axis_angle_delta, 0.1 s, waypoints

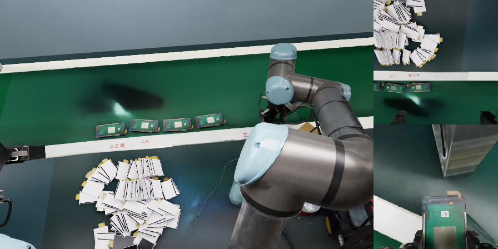R 599 -407 72, -24 -10 -97, -39 92 0, 55. L 377 307 427, 47 0 -88, 0 100 0, 88. Camera 63 -22 1000, 52 -5 -85, -10 -99 0

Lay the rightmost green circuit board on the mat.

right position: -0.6 2.3 0.5; rotation: 0.01 0.00 1.00 1.3; gripper: 3.9
